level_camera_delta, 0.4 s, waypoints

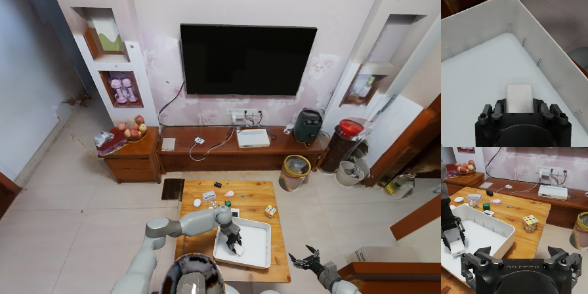R 418 1154 362, -31 57 76, 93 0 38, 102. L 139 1367 424, 36 88 -30, -64 0 -77, 49. Camera 1394, 2 74 68, 100 -2 0

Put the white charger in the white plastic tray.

L501507499500500500456
